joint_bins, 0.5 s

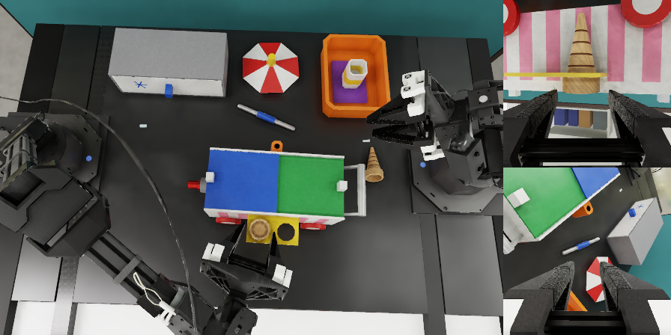R joints -1 -51 53 0 36 -64, 8 -200 233, 1 80 -60, 46 53 71, 28. L joints -40 44 -28 54 101 65, -173 -2 131, 83 -25 -50, 29 96 0, 52. Camera -219 13 791, 26 0 -97, 3 -100 1

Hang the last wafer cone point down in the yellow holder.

167 146 93 65 197 167 246 127 89 157 86 123 91 229
